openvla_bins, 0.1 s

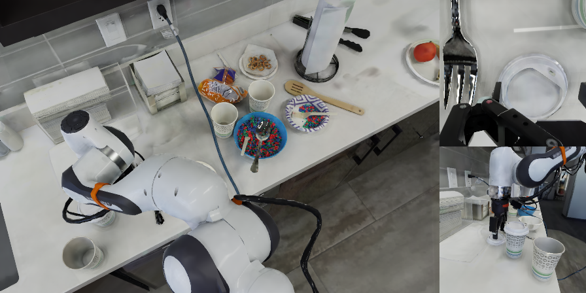R -332 106 1087, 0 48 88, -91 36 -19, 86. Camera 1052, 0 -45 -89

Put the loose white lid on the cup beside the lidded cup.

128 129 130 128 128 128 251
